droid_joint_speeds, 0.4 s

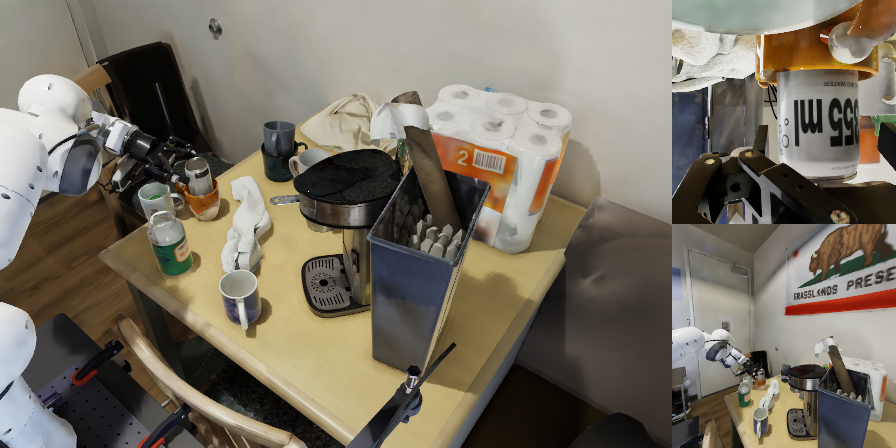R joints 31 69 28 -63 -84 75 135, 623 304 136, 40 -85 -34, 90 43 0, 80. Camera 11 -627 936, 58 46 -68, 62 -78 0

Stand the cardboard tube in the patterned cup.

[-0.01, -0.01, 0.00, -0.01, 0.00, 0.00, 0.00, 0.10]
